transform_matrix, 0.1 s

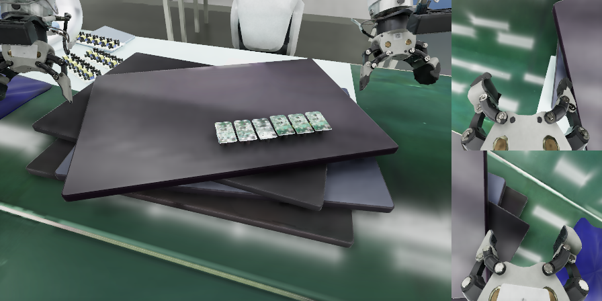R 650 -304 83, 64 22 -73, 45 -88 13, 120. L 382 360 79, 63 26 -73, 26 -96 -12, 120. Camera 955 150 364, -70 -19 -68, -27 96 1
right matrix: 0.622 0.450 0.641 0.650 0.411 -0.884 0.222 -0.304 0.666 0.126 -0.735 0.083; gripper: 0.120
left matrix: 0.735 0.260 0.627 0.382 0.113 -0.958 0.264 0.360 0.669 -0.123 -0.733 0.079; gripper: 0.120

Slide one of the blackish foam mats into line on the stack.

right matrix: 0.627 0.450 0.636 0.644 0.411 -0.885 0.221 -0.295 0.662 0.122 -0.739 0.063
left matrix: 0.738 0.257 0.623 0.385 0.114 -0.959 0.260 0.349 0.665 -0.121 -0.737 0.061
